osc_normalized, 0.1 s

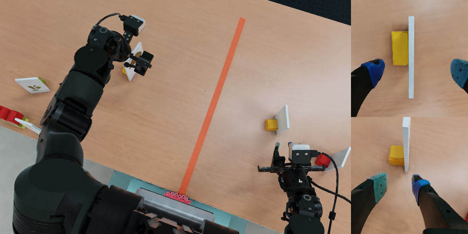R 303 -228 69, 81 27 -51, 34 -94 5, 27. L 399 252 96, 32 -9 -94, -18 -98 4, 80. Camera 48 -2 915, 26 9 -96, 34 -94 0

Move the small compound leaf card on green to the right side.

[0.000, 0.000, 0.000, 0.000, 0.000, 0.000, 0.41, -0.006, 0.000, 0.085, 0.000, -0.011, -0.001, -1.00]
